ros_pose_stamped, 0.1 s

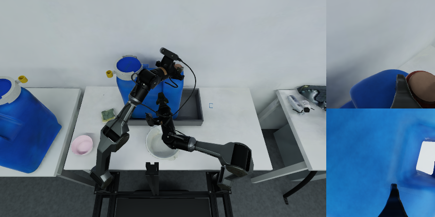R 331 13 309, 98 16 -12, 9 18 98, 54. L 447 -59 407, 71 -57 -42, -62 -78 -1, 42. Camera -129 21 996, 51 -2 -86, 0 -100 2
right_pose: {position: {x: 0.3313, y: 0.0135, z: 0.3093}, orientation: {x: 0.436, y: 0.609, z: 0.467, w: 0.470}}
right_gripper: {position: 0.0542}
left_pose: {position: {x: 0.4470, y: -0.0593, z: 0.4071}, orientation: {x: 0.794, y: -0.280, z: 0.510, w: 0.176}}
left_gripper: {position: 0.0424}

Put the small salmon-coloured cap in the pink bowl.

right_pose: {position: {x: 0.3313, y: 0.0135, z: 0.3094}, orientation: {x: 0.436, y: 0.608, z: 0.467, w: 0.470}}
left_pose: {position: {x: 0.4464, y: -0.0578, z: 0.4322}, orientation: {x: 0.773, y: -0.277, z: 0.542, w: 0.180}}
left_gripper: {position: 0.0305}
